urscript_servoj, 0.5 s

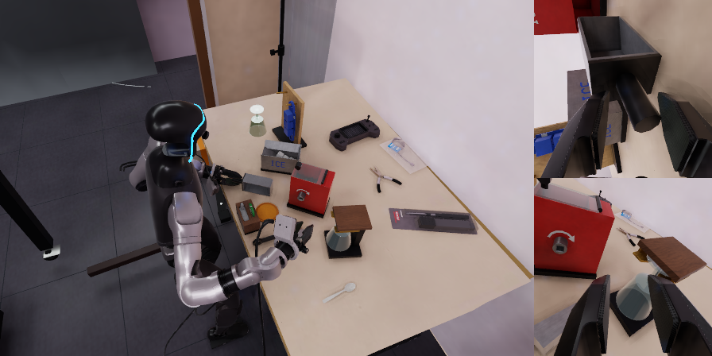R joints 8 -59 -30 -17 42 11 40, 296 -236 191, 83 53 -19, 56 -76 34, 30. L joints 27 8 12 -29 82 -38 -5, 200 118 29, 86 -40 -32, -28 16 -95, 38. Camera 29 -636 965, 23 60 -77, 93 -36 0
servoj([0.1474, -1.0333, -0.5181, -0.3000, 0.7340, 0.1842, 0.6900]) # right
rq_move(160) # right
servoj([0.4757, 0.1344, 0.2029, -0.5124, 1.4392, -0.6710, -0.0838]) # left
rq_move(136) # left

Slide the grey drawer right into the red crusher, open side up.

servoj([0.4604, 0.1140, 0.1822, -0.5119, 1.4710, -0.6522, -0.0914]) # left
rq_move(255) # left
